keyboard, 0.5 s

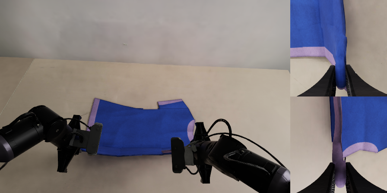R 160 571 194, 0 93 36, -2 -36 93, 11. L -216 573 204, -1 99 11, -8 11 -99, 12. Camera 708, 0 81 58, 100 0 0

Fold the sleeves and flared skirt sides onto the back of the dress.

R> a3 f41 w34 k15 e1 x11 L> d6 f43 w35 k20 q2 j1 x12
